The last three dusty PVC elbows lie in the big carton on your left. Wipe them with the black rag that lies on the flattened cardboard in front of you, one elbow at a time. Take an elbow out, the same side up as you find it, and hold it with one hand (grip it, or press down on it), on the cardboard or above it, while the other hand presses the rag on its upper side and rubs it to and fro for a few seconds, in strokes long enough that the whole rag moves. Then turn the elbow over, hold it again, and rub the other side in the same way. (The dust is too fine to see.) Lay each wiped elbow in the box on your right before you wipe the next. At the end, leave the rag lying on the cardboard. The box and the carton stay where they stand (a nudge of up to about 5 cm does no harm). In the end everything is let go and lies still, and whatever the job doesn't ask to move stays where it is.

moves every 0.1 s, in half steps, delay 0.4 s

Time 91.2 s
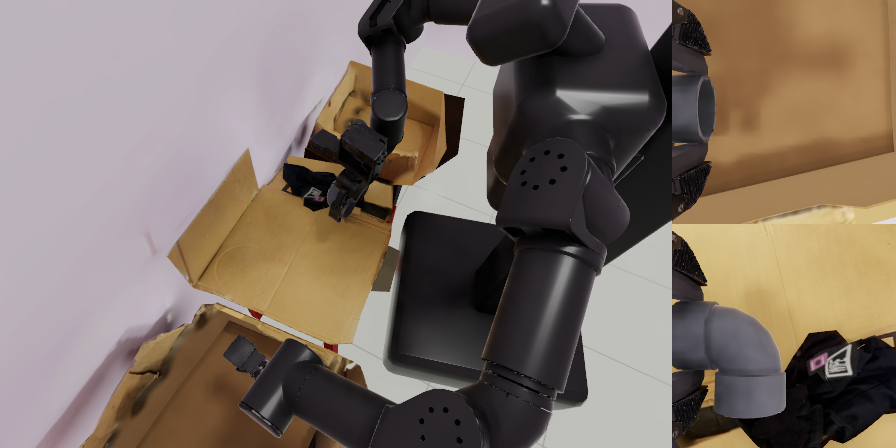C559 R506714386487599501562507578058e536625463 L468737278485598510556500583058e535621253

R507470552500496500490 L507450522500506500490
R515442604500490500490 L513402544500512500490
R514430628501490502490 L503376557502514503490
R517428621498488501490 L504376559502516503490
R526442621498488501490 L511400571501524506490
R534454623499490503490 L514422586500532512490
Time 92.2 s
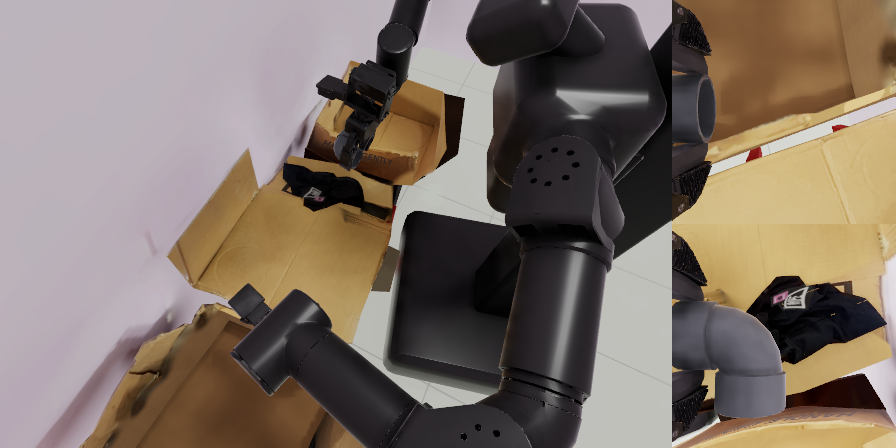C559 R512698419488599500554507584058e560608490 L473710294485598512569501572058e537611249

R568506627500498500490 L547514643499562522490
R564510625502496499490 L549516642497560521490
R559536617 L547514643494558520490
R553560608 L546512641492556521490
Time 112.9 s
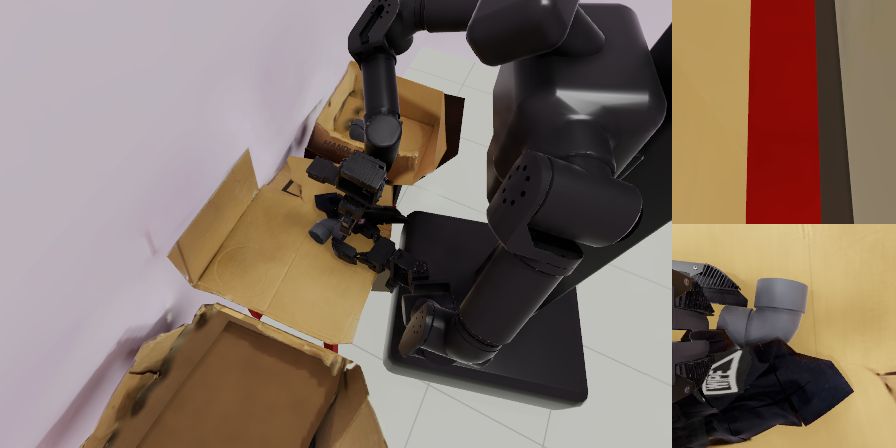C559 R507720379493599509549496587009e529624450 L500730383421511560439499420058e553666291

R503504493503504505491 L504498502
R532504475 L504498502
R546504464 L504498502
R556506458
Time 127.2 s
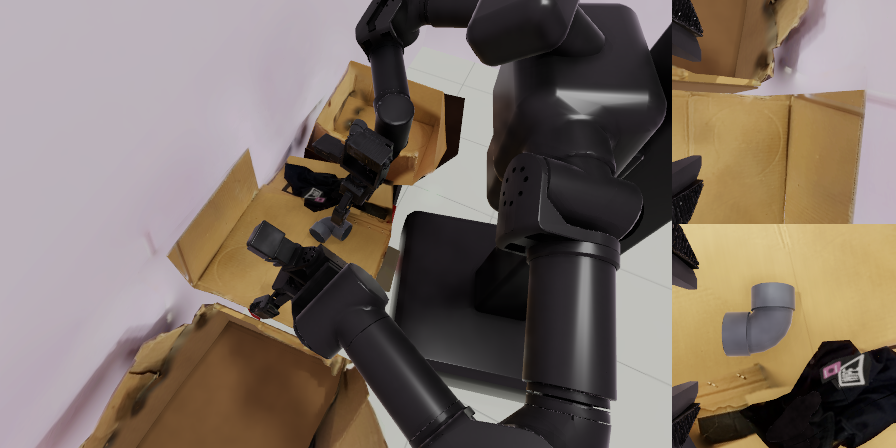C559 R508711380488599501561507579079e533625458 L460688324440576523536500593080e547615246

hold
R493534500
R487570501
R488592507
R488592507
R491576508
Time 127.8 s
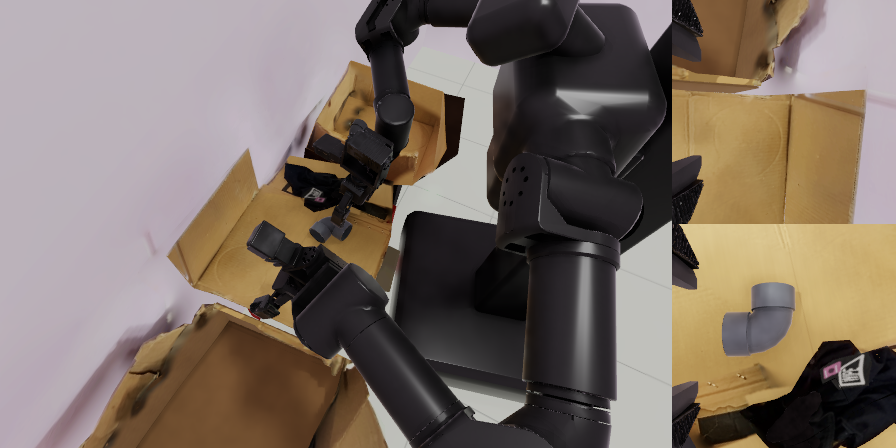C559 R507713379487599500561508579079e533626457 L460688324440577523536500593080e547615246

R495560508
R498536504502500499485
R499520503502500499485e511520495
R500508500500500500460e512518500
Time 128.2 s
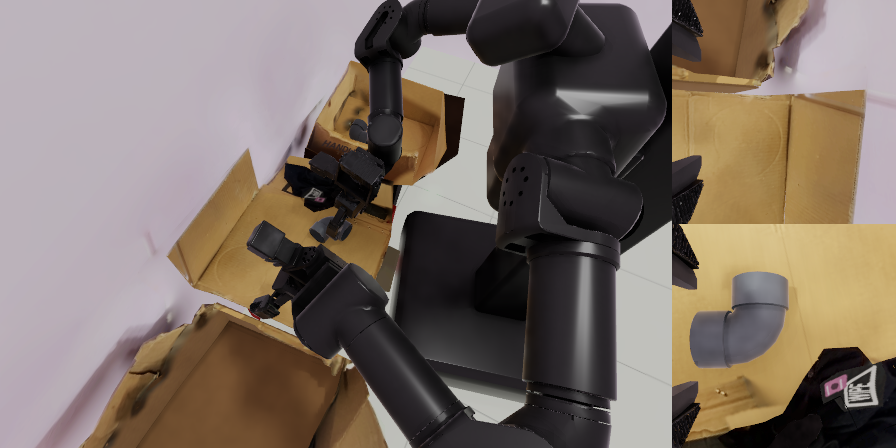C559 R505728380487599500561508579079e534631454 L460688324440577523536500593080e547615246

R504506502501502497460
R500504504502502499460
R502504503500500500460
R503488508500500500460
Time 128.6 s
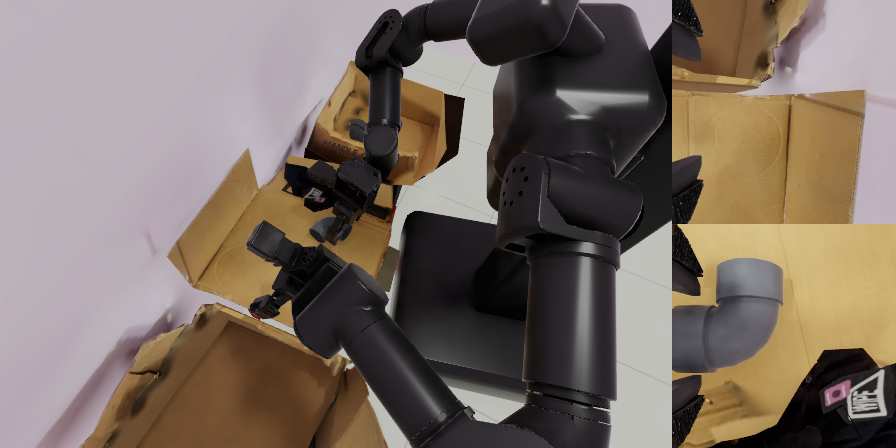C559 R504734380487599501561508579060e536635453 L460688324440577523536500593080e547615246

R504472510500500500460
R500442512
R498420515
R497410518
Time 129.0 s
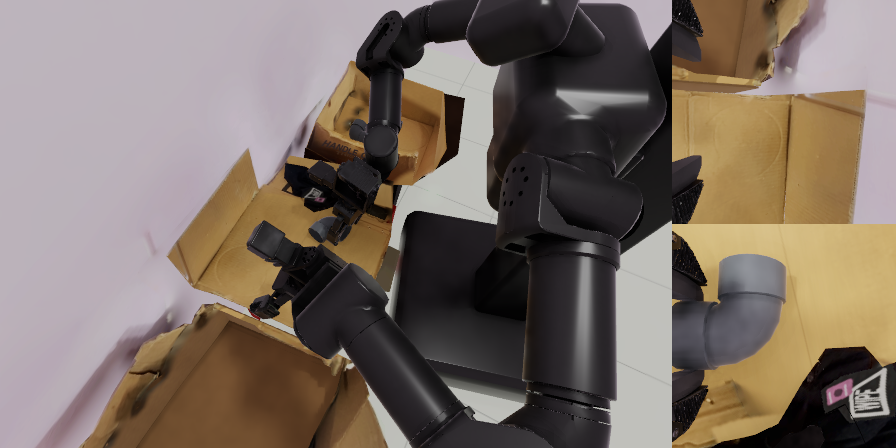C559 R504734380488599501561507579058e536635453 L460688324440577523536500593080e547615246

R499408517
R498444508
R496480500
hold
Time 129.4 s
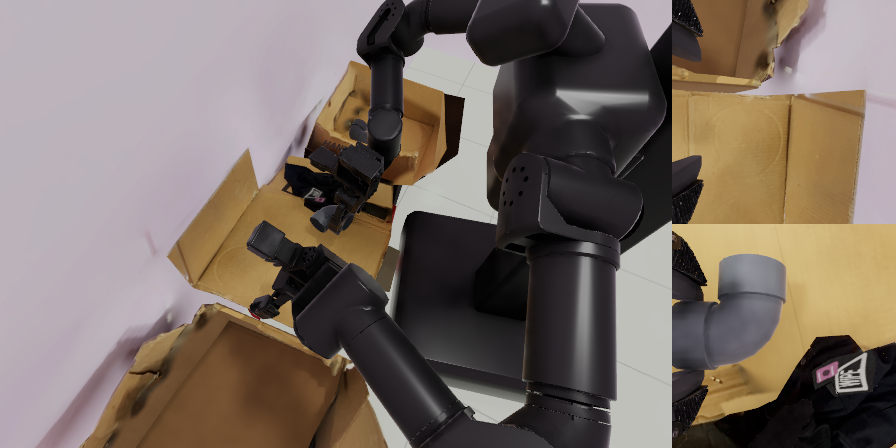C559 R505720384488599501561506579058e536630459 L460688324440577523536500593080e547615246

hold
hold
R508472551500496500490
R519444602500492500490
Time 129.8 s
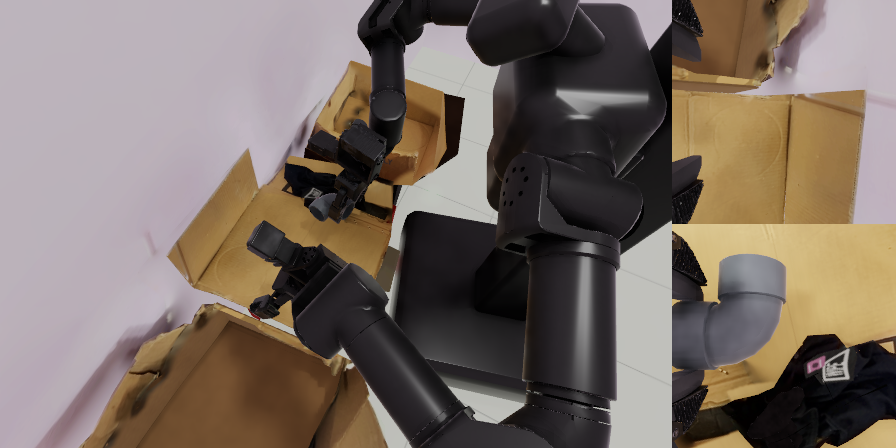C559 R505714385487599501561507579058e537625464 L460688324440577523536500593080e547615246

R520430622501490502490
R523430616500488500490
R534442611498490501490
R543452607499492503490
R571472602501492502490
R587486597501494502490
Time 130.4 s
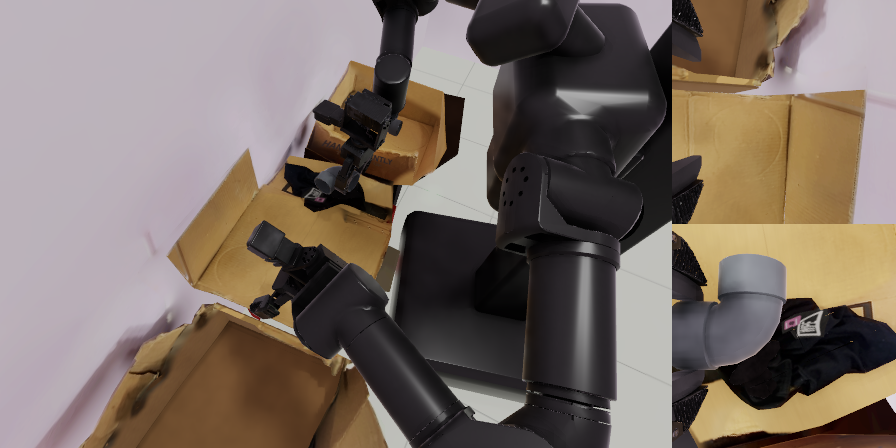C559 R510702408489599500556506583058e551615483 L460688324440577523536500593080e547615246

R600496593499494498490
R602498592497494499490
R599500594500496500490
R599502594500496500490
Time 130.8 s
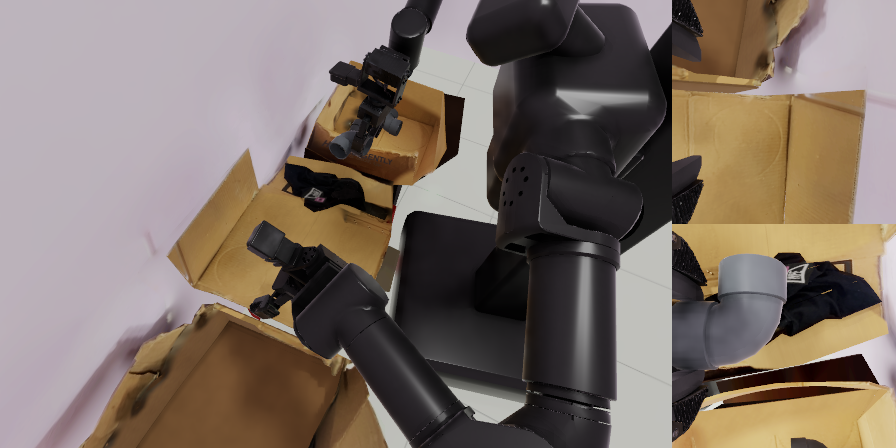C559 R523696430487599500552506585058e578605497 L460688324440577523536500593080e547615246

R584526582
R572548573e571464477
R552588553501500497490e506480499
R537618540
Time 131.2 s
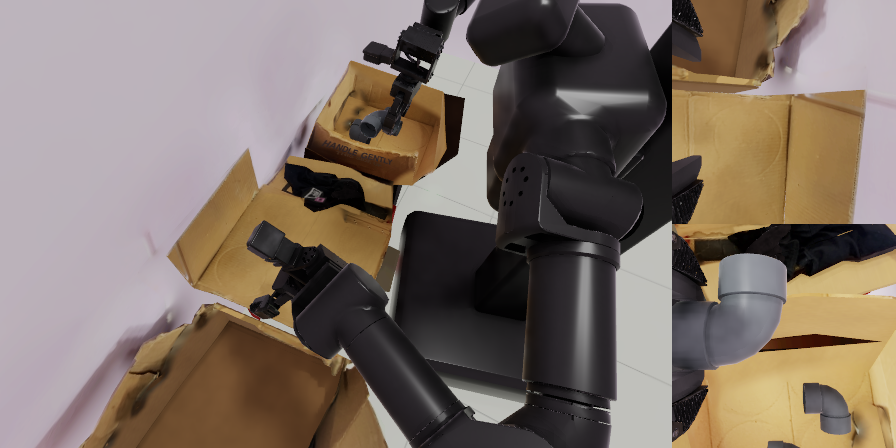C559 R541696447487599499548507587058e607600500 L460688324440577523536500593080e547615246

R530634529
R529640527
R525640522
R522638517
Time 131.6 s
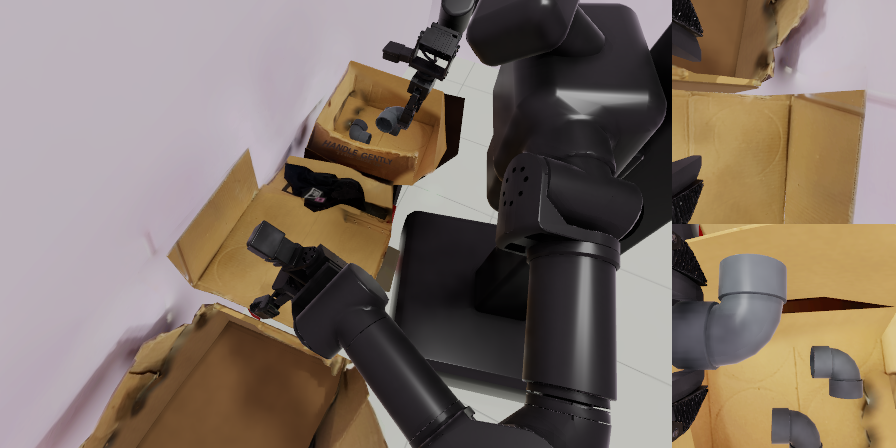C559 R552711461485599499546508588058e618597497 L460688324440577523536500593080e547615246

R517616513
R515594512
R510560508
R509536506e490526495
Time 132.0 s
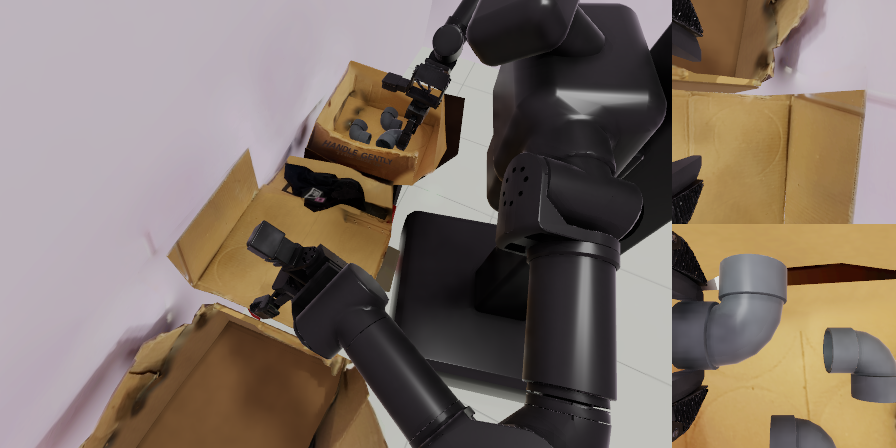C559 R555736464486599498547508588058e605604500 L460688324440577523536500593080e547615246

R505516504501500497514e502514496
R503506501
R498502501500500500516
R503502501500500500510
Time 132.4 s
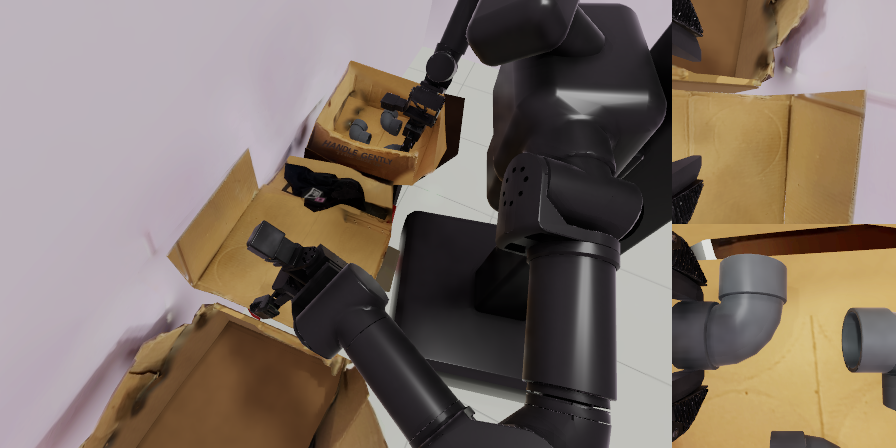C559 R556752466487599499547507588058e594613499 L460688324440577523536500593080e547615246

R502466499500500500506
R500430500
R485406502
R476400503
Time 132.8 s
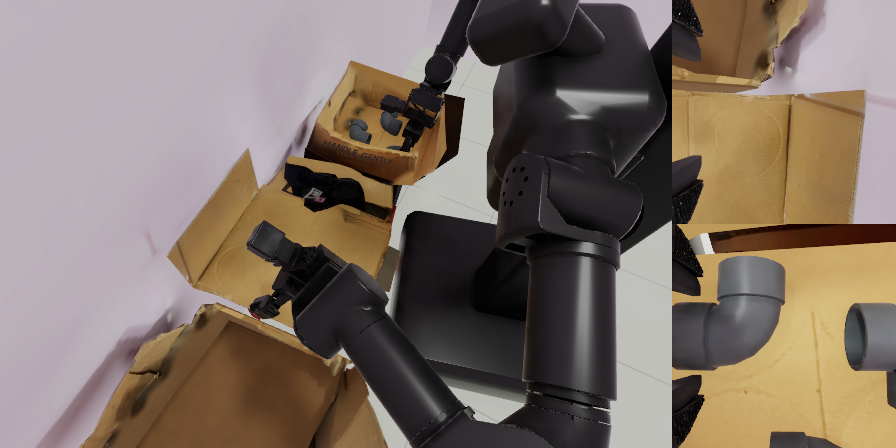C559 R556753466488599499547507588071e595614499 L460688324440577523536500593080e547615246

R462394512
R452392521
R441390527
R443388529
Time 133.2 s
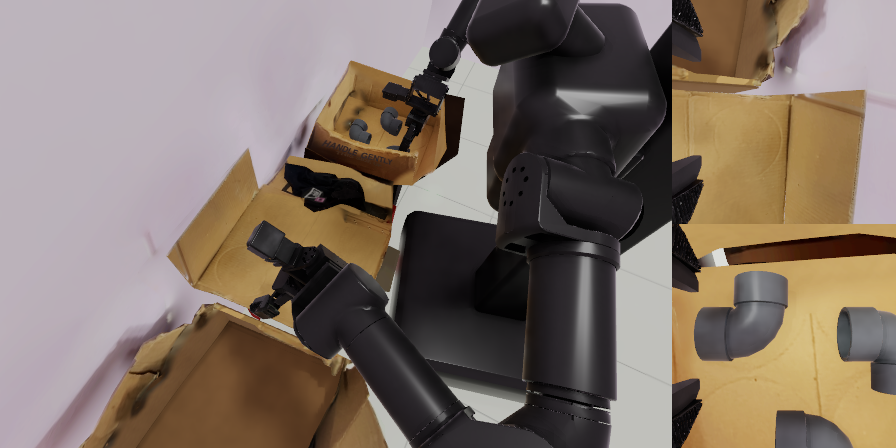C559 R557739467489599499547506588075e603606500 L460688324440577523536500593080e547615246

R445388529
R446390531
R446390531e505472497
R446390534e497474499
